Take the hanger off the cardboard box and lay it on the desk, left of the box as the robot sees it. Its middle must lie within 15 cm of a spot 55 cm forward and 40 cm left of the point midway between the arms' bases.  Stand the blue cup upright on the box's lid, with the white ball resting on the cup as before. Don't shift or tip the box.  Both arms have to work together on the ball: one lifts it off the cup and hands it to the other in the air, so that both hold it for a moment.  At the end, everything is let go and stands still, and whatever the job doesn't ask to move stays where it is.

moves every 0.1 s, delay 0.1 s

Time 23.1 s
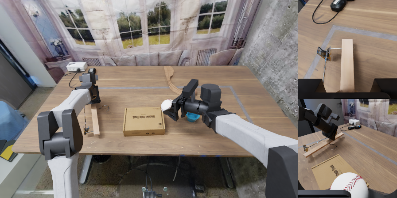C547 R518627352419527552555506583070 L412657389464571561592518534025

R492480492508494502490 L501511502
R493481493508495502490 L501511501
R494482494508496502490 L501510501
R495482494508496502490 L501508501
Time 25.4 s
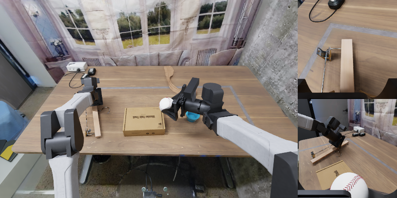C547 R516622350416521549550500586070 L412662389464570562593519533047

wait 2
L501495496
L503491493
L508479485500500498500
L513467479500501496500
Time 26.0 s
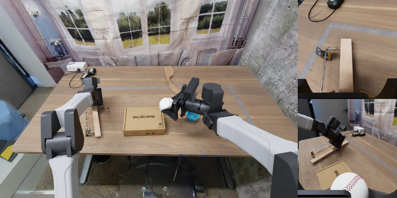C547 R516622350416521549550501586070 L412663388464571561593519532047

L520451477500502490500
L524437482503504485500
L528436483503505479500
L532440482501506475500
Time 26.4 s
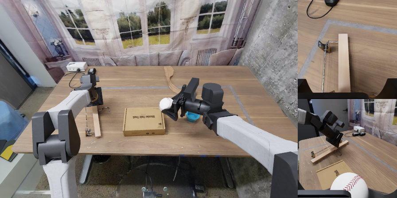C547 R516622350416521549550501586070 L419651382474575561595510529047

L537452481500506473500
L541463477498506472500
L531475478497504478500
L532479478497504478527
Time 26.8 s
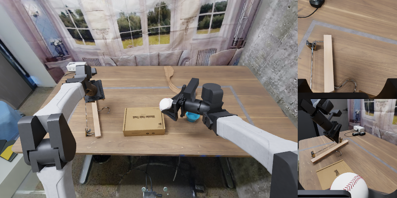C547 R516622350416521549551501586070 L430641378496578562597488522047

L535480478498504477527
L531479481500504480517
L535477479500504479500
L539477479500504478500
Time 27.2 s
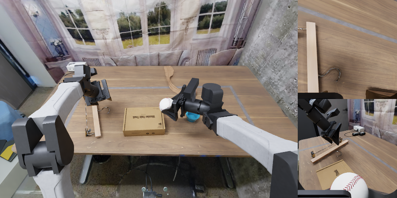C547 R516622350416522549551501586070 L439639373513579560594471519074

L534479482500504481500
L538479482500504479500
L542478482500505478500
L538479483501504480500
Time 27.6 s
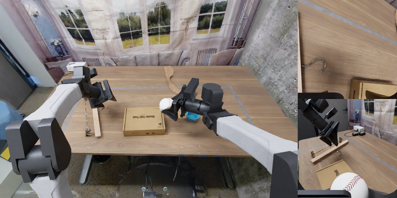C547 R516622350416522549551501586070 L449637368529577557587454517074

L540476484502505479500
L542473485503505478500
L535473489503504481500
L538472488503504479500
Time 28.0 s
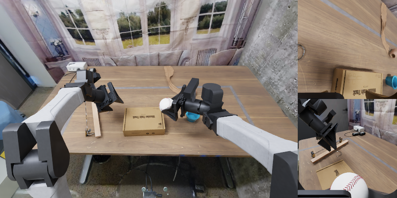C547 R516622350416522549551501586070 L460635362545571553578439515074

L540471487503505478500
L535474487503504480500
L537473487503505479500
L540471486504505478500
